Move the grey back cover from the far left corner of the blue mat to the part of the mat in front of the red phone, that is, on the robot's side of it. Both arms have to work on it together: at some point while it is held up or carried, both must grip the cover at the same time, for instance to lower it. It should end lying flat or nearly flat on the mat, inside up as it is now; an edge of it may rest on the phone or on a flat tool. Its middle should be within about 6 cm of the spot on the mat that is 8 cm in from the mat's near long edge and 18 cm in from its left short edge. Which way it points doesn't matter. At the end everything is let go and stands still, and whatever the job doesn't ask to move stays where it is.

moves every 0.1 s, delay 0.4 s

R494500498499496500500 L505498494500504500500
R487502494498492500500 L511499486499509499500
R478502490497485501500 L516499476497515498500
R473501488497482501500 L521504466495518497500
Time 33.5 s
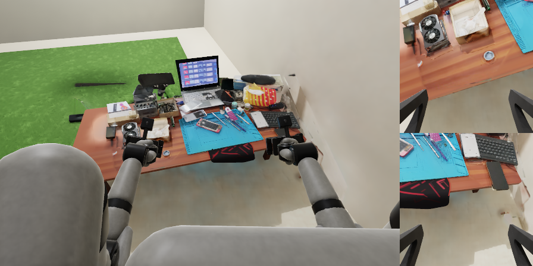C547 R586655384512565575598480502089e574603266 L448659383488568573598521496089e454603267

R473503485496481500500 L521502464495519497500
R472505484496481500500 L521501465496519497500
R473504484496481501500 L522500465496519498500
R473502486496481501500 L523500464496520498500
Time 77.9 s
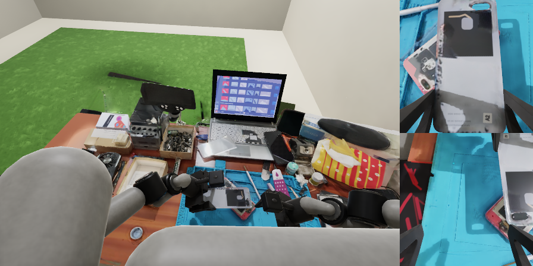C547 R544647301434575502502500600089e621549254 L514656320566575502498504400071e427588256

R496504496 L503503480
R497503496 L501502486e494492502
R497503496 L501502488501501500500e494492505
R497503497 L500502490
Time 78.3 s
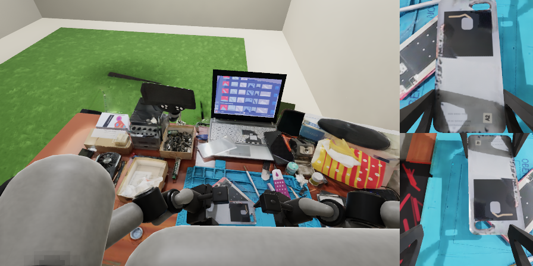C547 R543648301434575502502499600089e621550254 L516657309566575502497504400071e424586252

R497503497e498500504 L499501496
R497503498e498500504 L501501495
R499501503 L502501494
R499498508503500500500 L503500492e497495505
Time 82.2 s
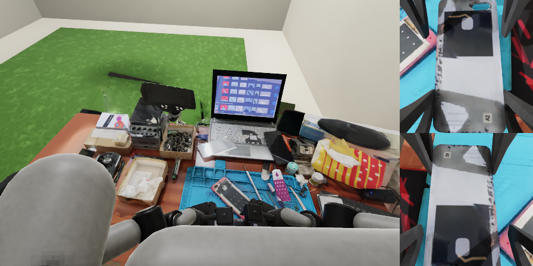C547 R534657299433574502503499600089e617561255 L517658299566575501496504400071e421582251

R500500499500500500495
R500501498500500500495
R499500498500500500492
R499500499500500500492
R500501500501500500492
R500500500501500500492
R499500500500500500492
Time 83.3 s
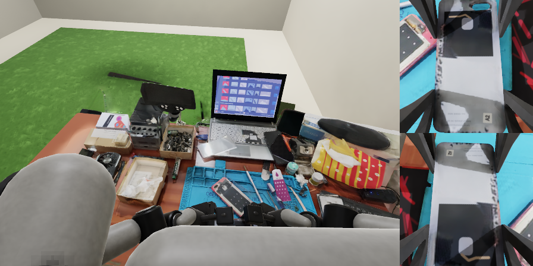C547 R534658298433575502502499600072e617562255 L517658299566575501497505400071e421582251

hold
R498503498 L499504499
R497506497 L498506497
R498506498 L498506497
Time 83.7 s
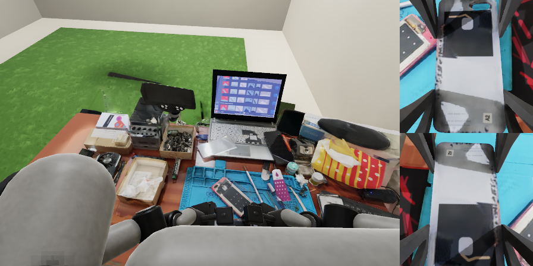C547 R534658298433575502502499600072e617562255 L517658299566575501497505400071e421582251

R498507498 L497507498
R498508497 L497509497
R499507497 L498508497e500499504
R499508498 L498507498e500499505
R498508498 L496508500
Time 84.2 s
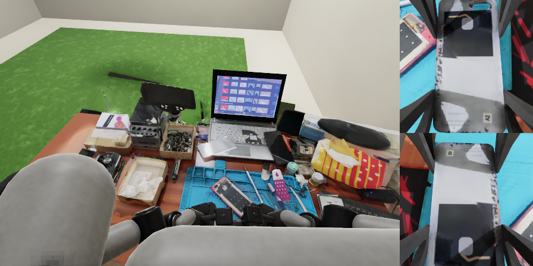C547 R534659298433575502502499600072e617562255 L517659299566575501496505400071e421582252

R498507499 L497507500
R499507499 L498508500
R500509499 L498509500
R500508499 L498508500
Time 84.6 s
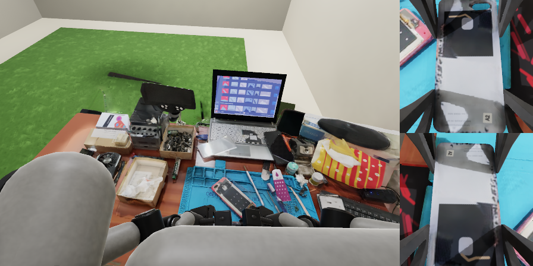C547 R534661297434575502502500600072e616564254 L516662297566575501496504400071e421582252

R500508499 L498508500
R500509500 L499509500
R500508500 L498508500
R500507500 L498507500
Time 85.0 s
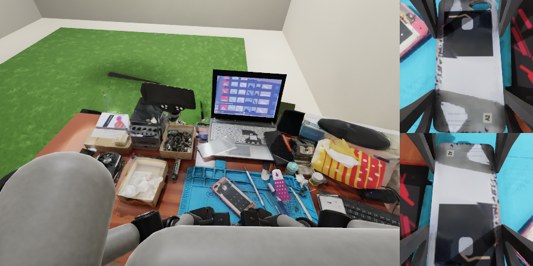C547 R533663296433575502503500600072e616566254 L516664297566575500496504400071e422582252

R501507501 L499507501
R501507501 L499508500
R501506501 L499507501
R500505501 L499506501
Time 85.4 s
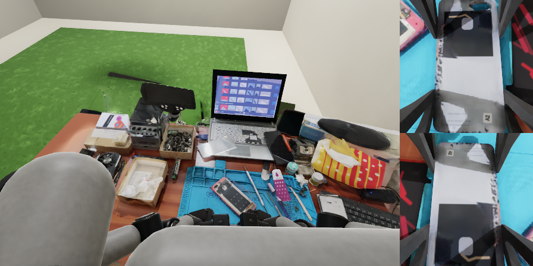C547 R533665296433575502503500600072e615568254 L515666297566575500496504400071e422583252

R500505501 L498506501
R500504500 L498505500
R500504500 L498505500
R500504500 L498505500
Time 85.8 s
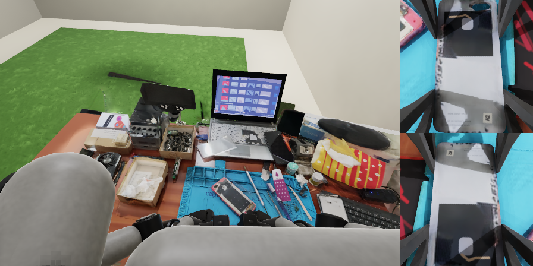C547 R533667296434575502503500600072e615568254 L516667297566575500496504400071e423584252

R500503500 L498505500
R500503500 L498504501
R500502500 L498504500
R500502500 L498505500
L498505500
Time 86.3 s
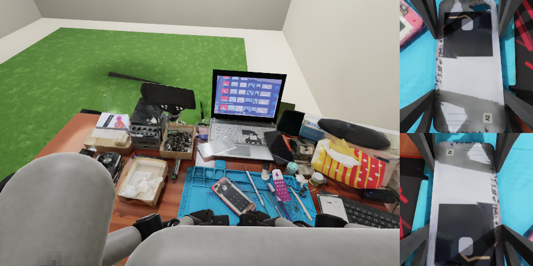C547 R533667296434575502502499600072e614569254 L516668297566575500496504400071e423584252

L498505500
L498505500
R500501500500500500514 L498504500500500502514
R500501500500500500512 L498504500500500502514
R500501499500500500508 L499504500500500501509
L499504499
L498504498
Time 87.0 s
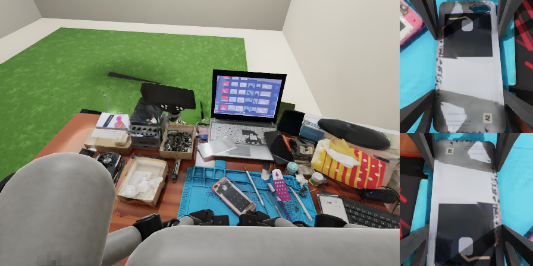C547 R533668297434575502502499600076e614569254 L516667297566575501496504400074e423584252

L498505497
L498504498
L498504498
R501495499 L497498498
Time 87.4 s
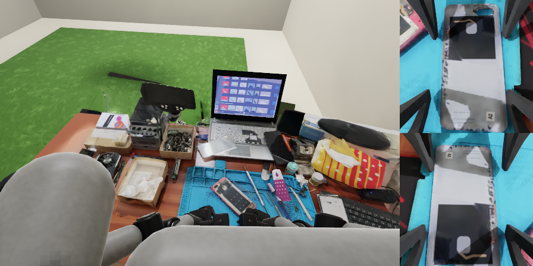C547 R533668297434575502502499600082e614569254 L516667298566575502497505400082e423584252

R502489499 L496492498
R509475502 L489478499
R516465506 L486465501
R526459515 L479458511
R530458521 L473459518
R519474515 L481474516
R507490509 L494490506e495486508
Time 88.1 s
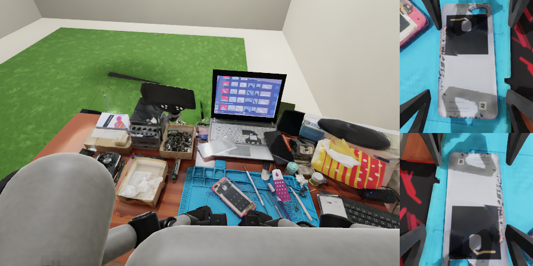C547 R535660294433574500501501600083e617562254 L512660296566575500496503400082e419578253

R498496503 L504496499e500496505
R497497501 L503497501
R496497501 L501497506
R496497501 L501498505
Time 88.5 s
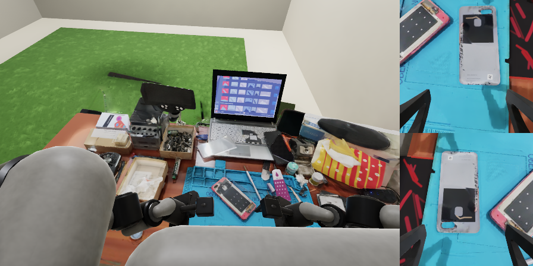C547 R544650300435576502502498600083e620549254 L504651301564577501496504400082e413567255

R498498501 L502498502
L502499501
hold
hold
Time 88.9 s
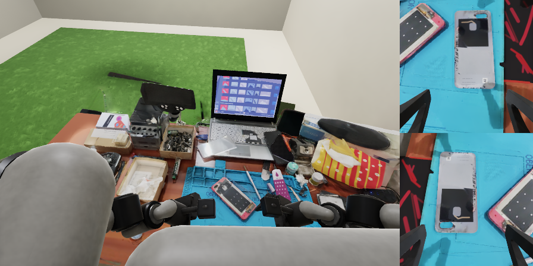C547 R544649300434575502502499600083e620549254 L505650300565576500496504400082e413566256

hold
hold
hold
hold
